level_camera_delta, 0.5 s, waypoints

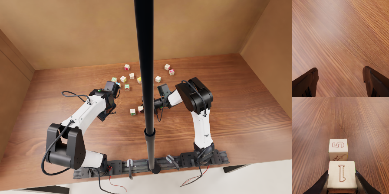R -51 870 486, -90 42 -8, -9 1 100, 30. L -251 770 413, -34 91 25, 57 0 82, 59. Camera 901, -2 83 55, 100 3 0

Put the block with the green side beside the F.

R495499493500497502486 L500500500500500500501
